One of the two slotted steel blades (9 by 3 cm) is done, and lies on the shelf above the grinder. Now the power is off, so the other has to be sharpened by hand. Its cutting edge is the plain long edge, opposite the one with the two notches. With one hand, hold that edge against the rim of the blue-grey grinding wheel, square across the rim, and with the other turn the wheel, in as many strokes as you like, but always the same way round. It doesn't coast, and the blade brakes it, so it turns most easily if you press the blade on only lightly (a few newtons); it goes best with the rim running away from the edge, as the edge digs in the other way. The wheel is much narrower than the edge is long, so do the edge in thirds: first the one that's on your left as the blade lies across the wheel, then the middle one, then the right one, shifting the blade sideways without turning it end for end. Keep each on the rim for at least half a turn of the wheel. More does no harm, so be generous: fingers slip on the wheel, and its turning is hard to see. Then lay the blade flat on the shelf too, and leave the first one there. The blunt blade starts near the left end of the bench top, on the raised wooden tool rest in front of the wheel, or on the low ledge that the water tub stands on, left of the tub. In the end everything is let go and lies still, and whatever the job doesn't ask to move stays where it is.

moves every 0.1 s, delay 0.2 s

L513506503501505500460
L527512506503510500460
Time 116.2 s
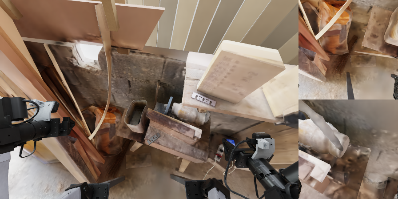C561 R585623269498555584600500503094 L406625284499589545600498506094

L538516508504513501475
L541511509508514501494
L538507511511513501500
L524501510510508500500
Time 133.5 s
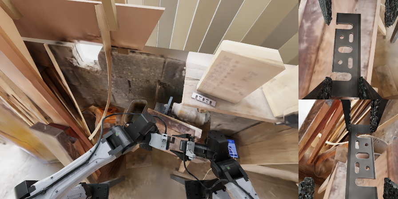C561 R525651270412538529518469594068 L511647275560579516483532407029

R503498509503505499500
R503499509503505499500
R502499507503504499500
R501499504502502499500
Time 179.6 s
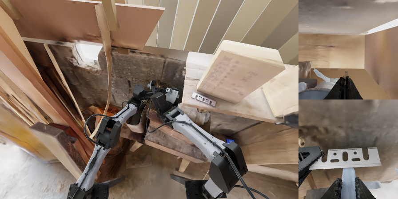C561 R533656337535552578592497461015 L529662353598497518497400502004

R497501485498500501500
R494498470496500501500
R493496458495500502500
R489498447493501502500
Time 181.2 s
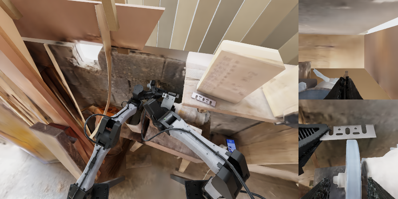C561 R528653326535555576592497460038 L528661353598497518496400501004

R496497522503498501500
R496499517502498501500
R498502513
R500504511
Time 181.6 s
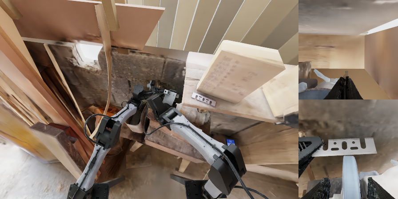C561 R531655333537553576591494460038 L528662353598497519497400502004

R502507509
R503509506
R503512504
R502510504
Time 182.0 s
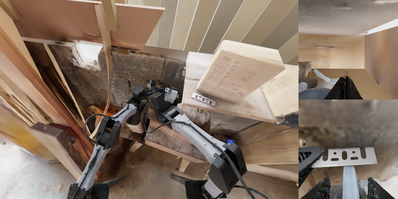C561 R532654336537551578591496460038 L528662353598497519497400502004

R500506503
R498504503
R496503502
R496503501
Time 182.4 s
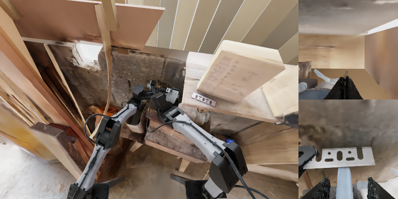C561 R534656336537552577591494460038 L528662353598497519497400502004

R496503501
R497503501
R497503501
R498502501
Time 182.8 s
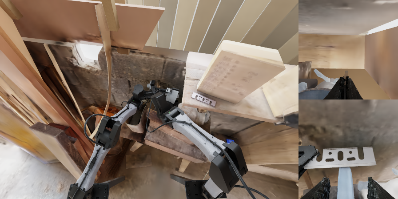C561 R534656336536552577592495460038 L528662353598497518497400502004

R498501501
R499501501
hold
hold
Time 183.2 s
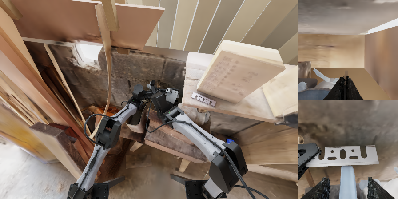C561 R533656336535553577592495461038 L528662353598497518497400502004

R500501501501500500475
R500501501501500500475
R500501501501500500487
hold
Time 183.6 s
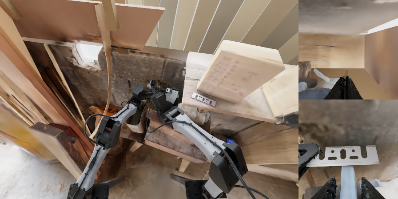C561 R533656337535553578592496461021 L528662353598497518497400502004

hold
hold
R497499485499501500500
R494496471498501501500
R493494459496501501500 L500500499
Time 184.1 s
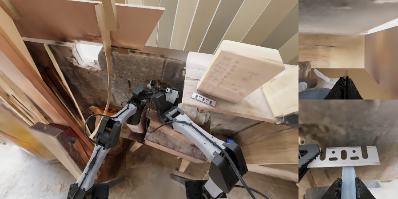C561 R533656337535552578592496461015 L528662353598497518497400502004

R490497447494500501500
R487499439492500501500
R489500445491500500500 L499502501
R491500454491500500500 L499503501
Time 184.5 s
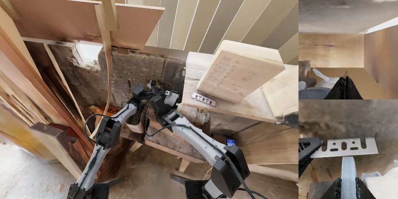C561 R531656331535552578592499460016 L528661353598496518496400502004

R493498462492500501500 L499503502
R495492478494500501523 L500503501
R495488490496500501523 L500503501
R498482509500500500513 L500503501
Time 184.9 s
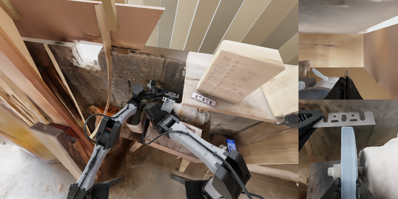C561 R527658322535556575592496460020 L528661353598496517496400501004

R500479524503500499500 L499503501
R506489533502500497500
R511495540503500496500
R510496536503499497500
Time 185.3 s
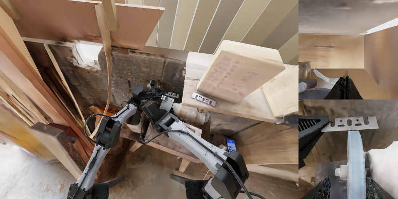C561 R526655325534556576592498460038 L528662353598496519496400501004

R512497526503497498500 L501499498
R514497518503496499500 L501498498
R510497510502497500475 L500498498
R506497503501497500475 L500498499
